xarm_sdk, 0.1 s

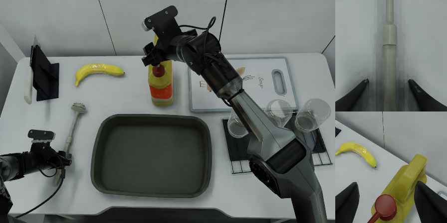R 487 71 293, 61 47 -64, 61 -79 -1, 57. L 269 391 15, 41 -15 -90, -14 -98 11, 39. Camera -5 0 869, 46 6 -89, 3 -100 -5
right.set_servo_cartesian([486.9, 71.1, 293.4, -179.5, -50.3, 37.4])
right.set_gripper_position(482)
left.set_servo_cartesian([269.1, 391.2, 14.9, 173.2, -25.4, -4.9])
left.set_gripper_position(335)

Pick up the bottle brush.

right.set_gripper_position(481)
left.set_servo_cartesian([269.0, 391.3, 14.6, 172.6, -24.9, -4.9])
left.set_gripper_position(324)
